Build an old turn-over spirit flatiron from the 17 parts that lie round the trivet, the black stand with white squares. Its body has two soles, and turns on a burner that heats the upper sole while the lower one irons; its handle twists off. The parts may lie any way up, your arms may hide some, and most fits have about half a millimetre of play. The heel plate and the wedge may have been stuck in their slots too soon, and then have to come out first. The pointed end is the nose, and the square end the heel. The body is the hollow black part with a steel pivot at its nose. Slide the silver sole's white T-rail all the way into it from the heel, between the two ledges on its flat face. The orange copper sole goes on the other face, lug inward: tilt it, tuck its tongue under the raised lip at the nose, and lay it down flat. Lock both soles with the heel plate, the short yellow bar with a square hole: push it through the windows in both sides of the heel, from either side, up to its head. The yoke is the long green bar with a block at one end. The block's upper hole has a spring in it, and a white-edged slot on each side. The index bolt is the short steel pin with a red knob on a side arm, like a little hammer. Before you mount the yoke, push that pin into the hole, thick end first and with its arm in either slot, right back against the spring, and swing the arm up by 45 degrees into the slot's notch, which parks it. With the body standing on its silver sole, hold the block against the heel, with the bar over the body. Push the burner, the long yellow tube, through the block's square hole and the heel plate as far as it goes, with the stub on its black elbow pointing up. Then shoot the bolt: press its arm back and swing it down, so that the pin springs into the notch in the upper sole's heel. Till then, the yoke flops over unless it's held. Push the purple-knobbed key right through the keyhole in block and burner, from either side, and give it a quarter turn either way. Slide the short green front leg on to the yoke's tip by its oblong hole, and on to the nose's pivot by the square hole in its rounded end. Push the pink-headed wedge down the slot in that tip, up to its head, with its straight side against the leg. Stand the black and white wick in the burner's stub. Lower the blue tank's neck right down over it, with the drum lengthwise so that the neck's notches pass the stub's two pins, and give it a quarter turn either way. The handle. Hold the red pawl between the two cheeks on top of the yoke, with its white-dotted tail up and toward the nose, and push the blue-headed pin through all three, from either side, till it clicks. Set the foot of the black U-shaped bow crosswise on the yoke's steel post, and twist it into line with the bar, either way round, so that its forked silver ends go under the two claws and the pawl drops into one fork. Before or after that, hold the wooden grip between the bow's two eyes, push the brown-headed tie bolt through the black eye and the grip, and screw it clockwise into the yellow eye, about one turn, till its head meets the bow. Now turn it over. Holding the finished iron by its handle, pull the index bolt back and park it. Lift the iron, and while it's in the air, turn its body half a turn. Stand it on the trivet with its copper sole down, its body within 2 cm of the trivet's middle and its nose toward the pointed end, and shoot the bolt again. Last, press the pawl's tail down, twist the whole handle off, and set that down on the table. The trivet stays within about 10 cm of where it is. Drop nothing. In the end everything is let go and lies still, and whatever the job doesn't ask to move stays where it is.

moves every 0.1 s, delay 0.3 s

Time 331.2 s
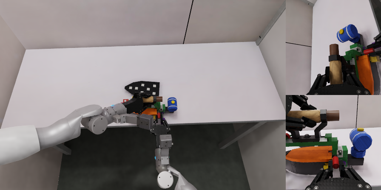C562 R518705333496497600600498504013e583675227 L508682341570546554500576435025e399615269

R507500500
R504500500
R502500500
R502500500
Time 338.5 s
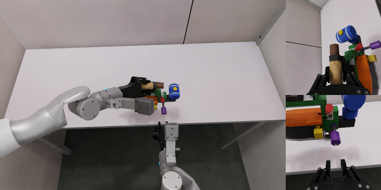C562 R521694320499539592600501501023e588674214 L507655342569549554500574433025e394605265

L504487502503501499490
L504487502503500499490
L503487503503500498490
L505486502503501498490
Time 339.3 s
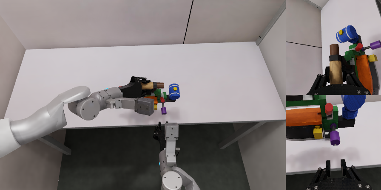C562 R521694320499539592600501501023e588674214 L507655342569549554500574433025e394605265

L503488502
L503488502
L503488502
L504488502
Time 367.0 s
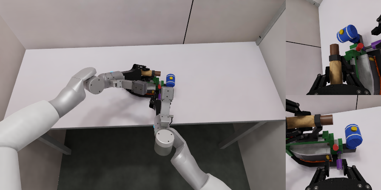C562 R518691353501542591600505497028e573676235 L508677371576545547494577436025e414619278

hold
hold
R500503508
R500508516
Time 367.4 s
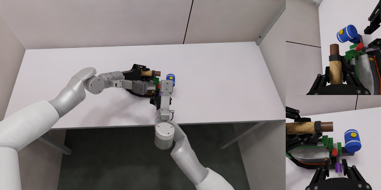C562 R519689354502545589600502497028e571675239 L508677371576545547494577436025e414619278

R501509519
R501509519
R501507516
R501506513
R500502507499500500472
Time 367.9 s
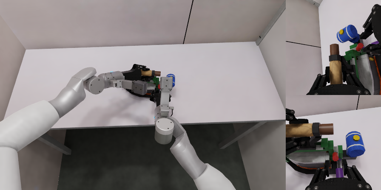C562 R519692360501546589600503497028e570674242 L508677371576545547494577436025e414619278

R499500503499500500472
R499499501500500500485
R500499501500500500488
R500499501500500500488
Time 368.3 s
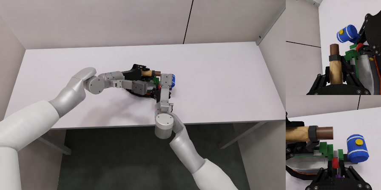C562 R519694364501546589600502497014e569673245 L508677371576545547494577436025e414619278

R500499501500500500488
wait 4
R503500500502502499490
R506500499503504497490
R505500499502503497490
R502500500
R502500500
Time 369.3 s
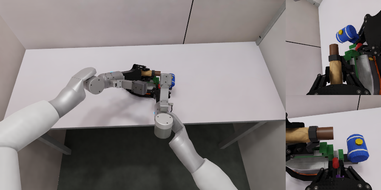C562 R520694364503545589600502496013e569673245 L508677371576545547494577436025e414619278

R502500500
R502500500
R502500500
R502500500
R502500500
R502500500
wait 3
R501502498504500500490
R501504497508500500490
R500507495509500499490
R500509495509500499490
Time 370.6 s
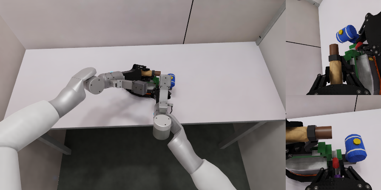C562 R520694364505543590600500494014e568673244 L508677371576545547494577436025e414619278

R500510496509500499490
R500511496509500499490
R500513496509500499490
R500514497509500499490
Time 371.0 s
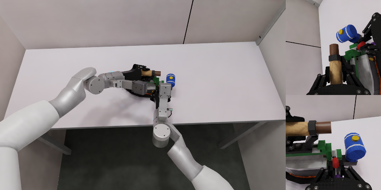C562 R520695363506529596600500494014e570674241 L508677371576545547494577436025e414619278

R500515498508500499490
R500516498507500499490
R494514498
R488512498
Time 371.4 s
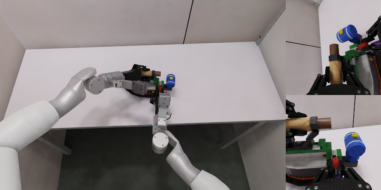C562 R520697362506513599600501494014e570675239 L508677371576545547494577436025e414619278

R489511498496499499514
R493511497496499499509
R494507497498499500507 L502500499
R495503499
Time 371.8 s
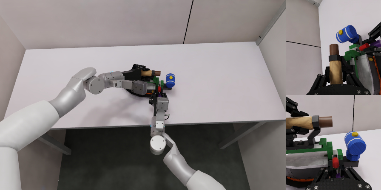C562 R519698363508506600600500492014e567675239 L507677371575545548494577436025e414619278

R495503499
R495502499
R494501490
R494500481
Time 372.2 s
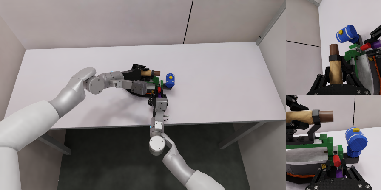C562 R519700362508508599600499492023e567676239 L507677371575545548495577436025e414619277

R494501480
R494502484e508501494
R495502491e506499499
R495501497
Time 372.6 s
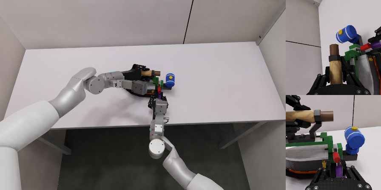C562 R518699358508508599600499492023e568676237 L507677371575545548494577436025e414619278

R495500500
R495501499
R495501499
R496501499
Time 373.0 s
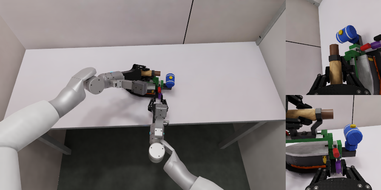C562 R518700355508509599600499492023e570676236 L507678371575545548494577436025e414619278

R496501499
R496501499
R496502499
R496502499
R496501499
R496501499
R496501499
R498498501492498501506
R500495503485496502506
R504486506485497502500
R505486507484497501500
R503487506487497502500
R504487506490498502500
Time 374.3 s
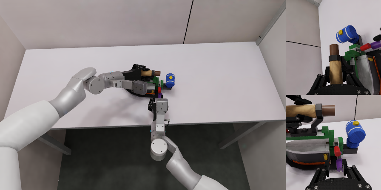C562 R518700355504524597600499496028e573675236 L508678371575545548494577436025e414619278

R501493503495499501500
R501494503
hold
hold
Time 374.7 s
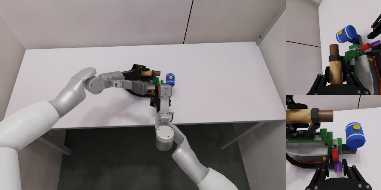C562 R519696357500542591600501500028e575674239 L508678371575545548494577436025e414619278

hold
R498503507
R498507513
R498507514
R499506511
R499503506500500499472
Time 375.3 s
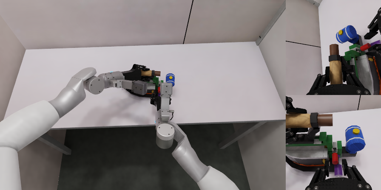C562 R520696359500541591600501500028e574673241 L508678371575545548494577436025e414619278

R499501502500500499472
R498500500499500500485
R498500500499500500488
R498500500500500500488
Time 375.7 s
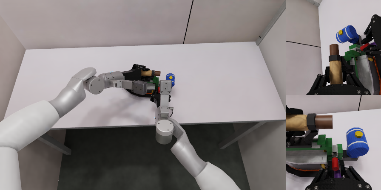C562 R520698363501541591600501499015e573673243 L508678371576545547494577436025e414619278

R498500500500500500488
hold
hold
hold
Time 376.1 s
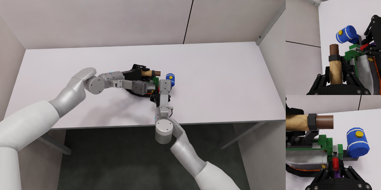C562 R519698363501542591600500499013e572673243 L508678371576545547494577436025e414619278

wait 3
R500500500500502500490
R501500499500505500490
R501501499503504500490
R501502500506502500490
R501503500506501499490
R501503499506500499490
R501503499507500500490
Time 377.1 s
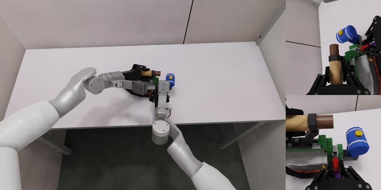C562 R519698363505539592600500494013e570673243 L508678371576545548494577436025e414619278

R502503499507500500490
R502503499507500499490
R502503500507500499490
R502503500507501499490
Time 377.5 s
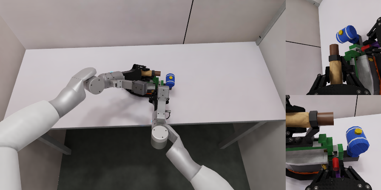C562 R519699363505530595600500494013e570674241 L508678371576545548494577436025e414619278

R503503500507501499490
R503503500506501500490
R503503500506501500490
R503502500503500499490
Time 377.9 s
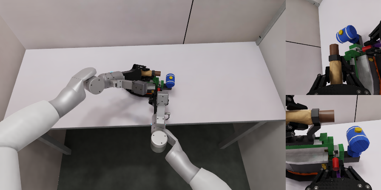C562 R519700363506520598600500494013e570674240 L508678371576545547494577436025e414619278

R503502500
R503501500
R503501500
R503501500
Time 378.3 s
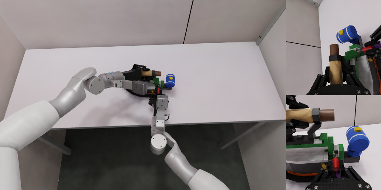C562 R519700363506513599600500494014e569675240 L508677371576545547494577436025e414619278

R503501500
R503501500
R502501500
R502501500
R502501500
R502501500
R502501500
R502501500
R499500500
R496500500
R494499500
R493499500
R493499500
R494499500
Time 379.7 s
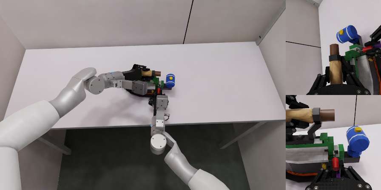C562 R519700363506514599600499494013e569675240 L508677371576545547494577436025e414619278

R494499500500499501514
R494499500500499501512
R494499500500499501509
R496499500
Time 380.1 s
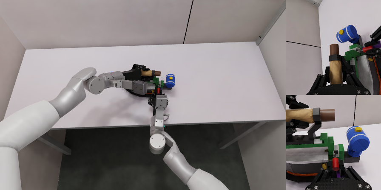C562 R519700363507514599600499493014e568675240 L508677371576545548494577436025e414619278

R496499500
R496498500
R495497491
R495496483
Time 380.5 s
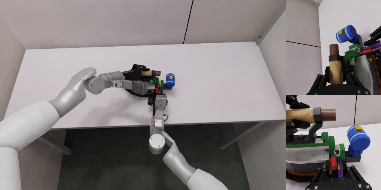C562 R518701363507514599600500493024e568675240 L508678371575545548494577436025e414619278

R495497481
R495497484
R495498492
R495499497
R496498499
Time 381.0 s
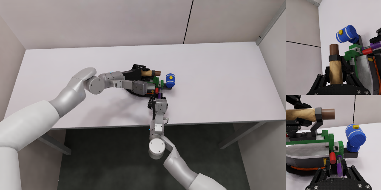C562 R518700357507514599600500493024e570676237 L508678371575545548494577436025e414619278

R496498499
R496498499
R496499499
R496499499
R497499500
R497499500
R497499500
R497498500
R497498500
R497499500
R497499500
R497499500
R498499500
R498499500
hold
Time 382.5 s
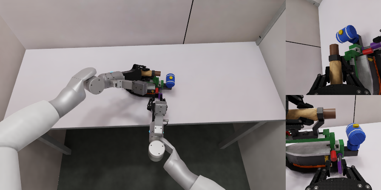C562 R517699356506514599600500494024e570676236 L508678371575545547494577436025e414619278

hold
hold
L500499500500501500518
L500500500500501500518
L499500502500500500515
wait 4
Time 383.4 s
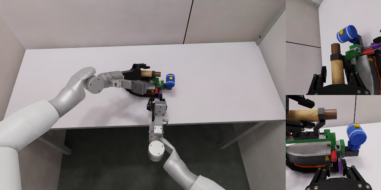C562 R517699356506514599600500494024e570676236 L507677371576545547494577436041e414619278

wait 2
R497495501502495494518
R495490501503489488518
R493485502503483481511 L492496494
R490480503503479476500 L483490489
R489476504503478473500 L475483489497497501500
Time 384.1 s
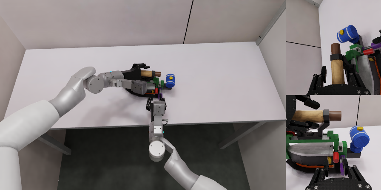C562 R515698356501512599600494499036e573675237 L508677371576545547494577436041e413619277

R488475504502477472500 L474480490494495502500
R488473503501478472500 L471477494487489501460
R489471504500479471500 L466476500481483501460
R489470503499481469500 L470482508481480500472
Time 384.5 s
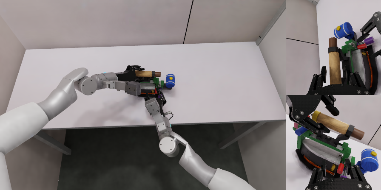C562 R510691357475515596587460529042e587667244 L500675367574549546494573432042e407615274

R491468504499483468500 L476490515482478499492
R493469508496488469500 L485499516485480498500
R496470514496492469500 L491500519489483498500
R496475518495496474500 L495501515493488499500
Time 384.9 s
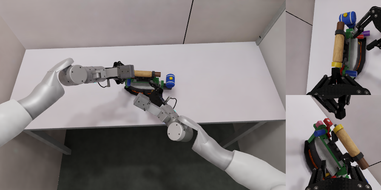C562 R504682357457534584549431553042e597651256 L487670367561563548513551415000e402609271

R501482522493501478500 L497501512496491499500e507507505
R502488518495503485500 L498500507499495499500e503507502
R501489515498503490500e480480515 L499499503
R502497507498502495500 L499498502
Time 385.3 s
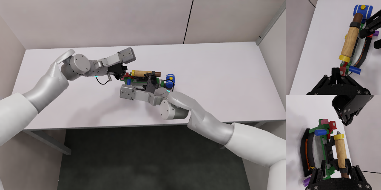C562 R502673361468559574512425565042e592632272 L484671373551570549533537413000e406609274

R501498504 L499497502
R502501502 L499497502
L499497502
L499497502
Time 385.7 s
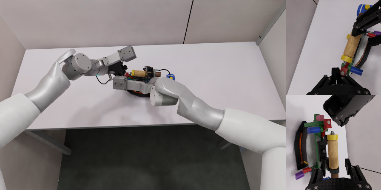C562 R502670366478565572505427568042e585623278 L484672374550571550535536414000e406610274

L499498502
hold
hold
hold
